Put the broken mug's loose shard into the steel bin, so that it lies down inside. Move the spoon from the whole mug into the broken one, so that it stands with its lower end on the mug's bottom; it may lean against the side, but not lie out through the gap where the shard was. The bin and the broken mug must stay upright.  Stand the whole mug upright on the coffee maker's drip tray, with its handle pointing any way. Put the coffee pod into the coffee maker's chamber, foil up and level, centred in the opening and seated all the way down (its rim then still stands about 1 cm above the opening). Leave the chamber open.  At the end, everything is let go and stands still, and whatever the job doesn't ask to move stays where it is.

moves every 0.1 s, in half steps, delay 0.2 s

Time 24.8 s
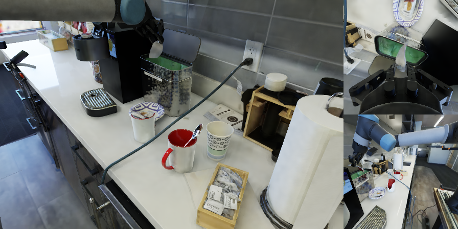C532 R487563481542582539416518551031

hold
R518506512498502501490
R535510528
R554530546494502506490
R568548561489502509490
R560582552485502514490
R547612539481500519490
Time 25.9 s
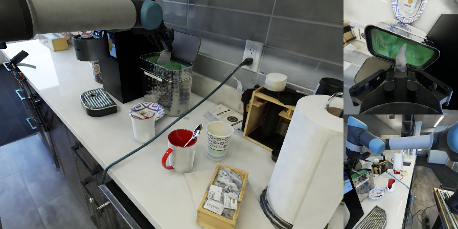C532 R496576489535588532415515550031

R505648497480500520490
R506644498481500519490
R506634498480502520490
R506626498479502523490
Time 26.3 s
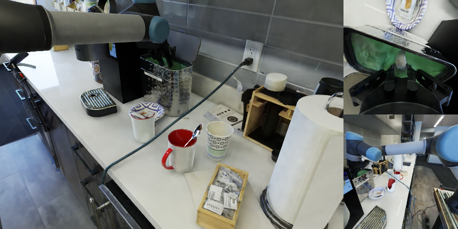C532 R496593490526593524413511549031

R505610497481502522490
R505596497481500519490
R504568495487500513490
R507544496491500508490
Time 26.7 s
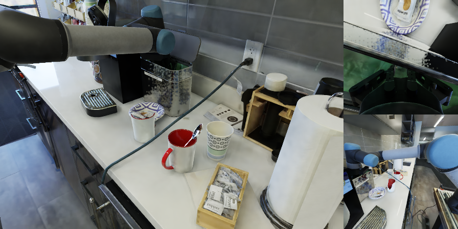C532 R496608490518597516413508548031

R507526496494500506490
R507514496
R507508496
R505506497
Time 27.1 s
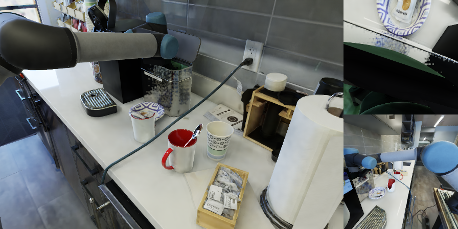C532 R496615490513598512412506548031

R505504497
R503502498
hold
hold
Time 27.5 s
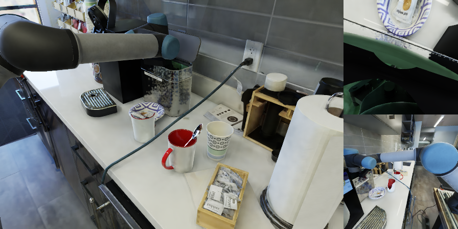C532 R496616489512599511412505548031

hold
hold
hold
R500498500502500499517
R500498500502500499517
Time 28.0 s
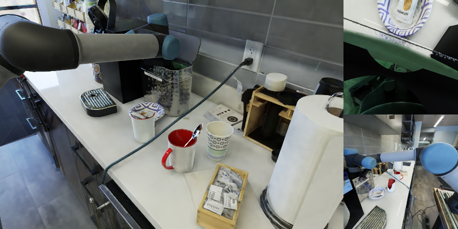C532 R497616489512599511412505548031

R500498500502500499517
R499498498500500500517
R499494498500500500512
R499494498
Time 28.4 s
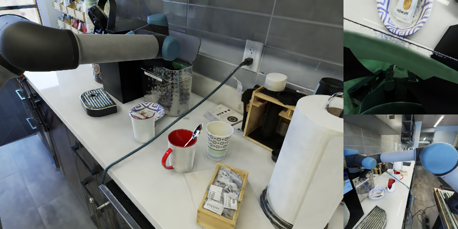C532 R497616489512599512412505548042

R500496500
hold
hold
hold
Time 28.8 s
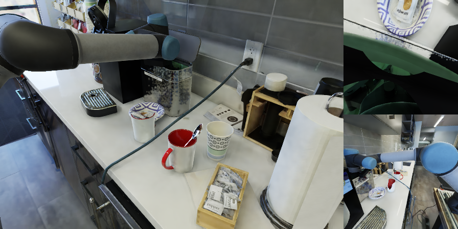C532 R496616489512599512412505548048

hold
hold
R499480498
R496464498
R493430493
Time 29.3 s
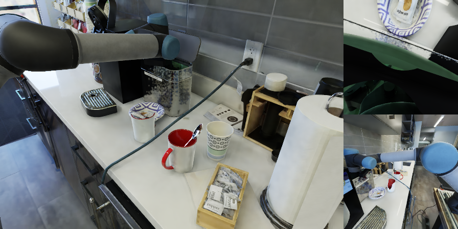C532 R496615489512599512412505548048

R489398490498500501500
R488370489
R488350489502500499500
R488346489502500496500
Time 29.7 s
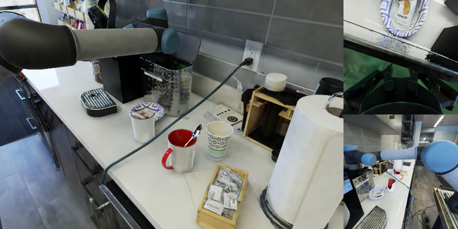C532 R496609489512599511412505548048

R489348490506500494500
R491372494506500494500
R492396495506500494500
R495430496
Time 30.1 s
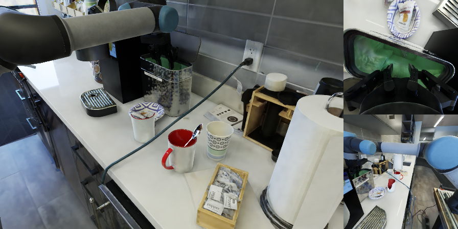C532 R495591487513598512412506548048

R496458498
R497476499
R498488501
R498492501
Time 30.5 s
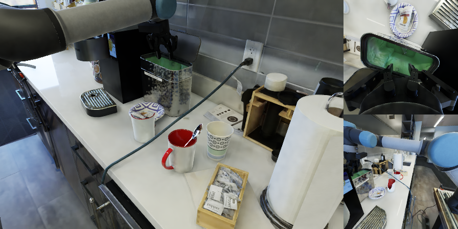C532 R494582487515598514412506548048

R498494501
R498496501
hold
hold
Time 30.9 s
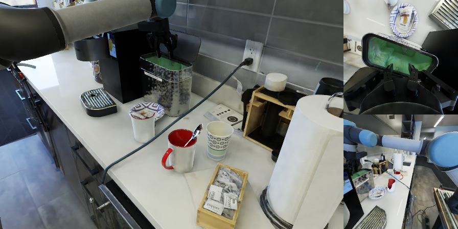C532 R494580487515598514412507548048

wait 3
R496482493508500490500
R493464485517500482500
R486450464519488474500
R480444444518476469500
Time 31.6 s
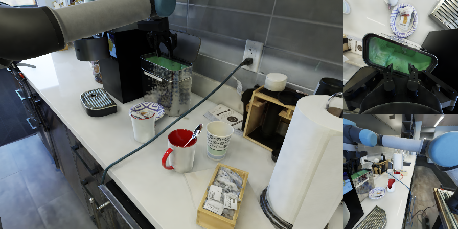C532 R494579487516598515413507548048

R474452400506450465500
R468462366493426464500
R472476332482406464500
R477490310473394465500
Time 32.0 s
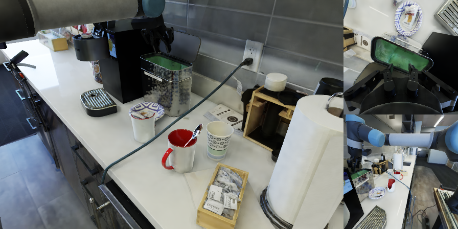C532 R491572481526594524410515540048

R491504296462394475500
R504516290453398483500
R522528288449404490500
R535536289445410495500
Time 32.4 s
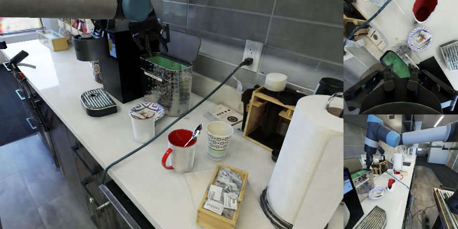C532 R489570459529592526405530498048

R542542289441412498500
R549544289441414498500
R551544288441414500506
R552544290441416500506
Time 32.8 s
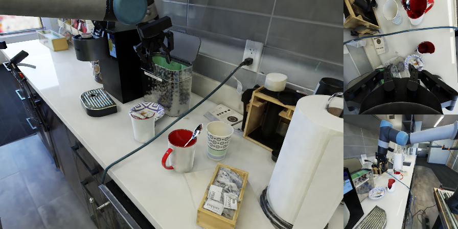C532 R492573435525596515415529456048

R553552299442418499508
R552560309442418499508
R551570336454418499500
R548578361467416500500
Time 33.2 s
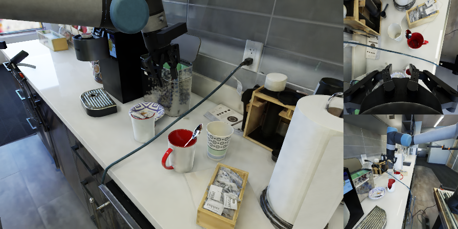C532 R499577410524597499437515424054

R547590389481414500500
R546600406489412502500
R540592429495424503500
R532582446497436502500
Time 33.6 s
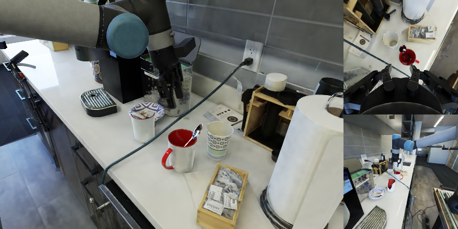C532 R505586393526596493468502405056

R522560464499456503500
R514544477499474503500
R507530486499486503500
R503522491499494503500
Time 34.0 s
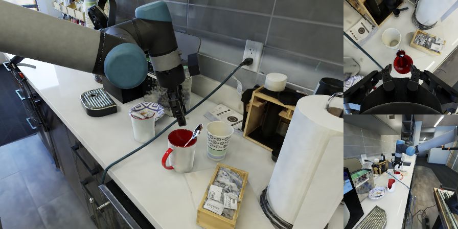C532 R509594386527596499495500400056

R500518493
R500516496
R500514496
R501510497
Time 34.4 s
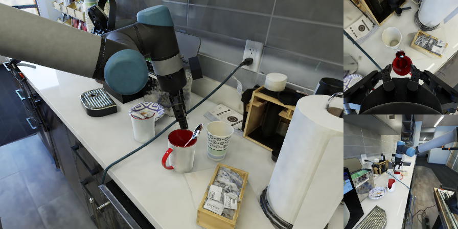C532 R510596385526596500500500400056

R499506498
hold
hold
hold
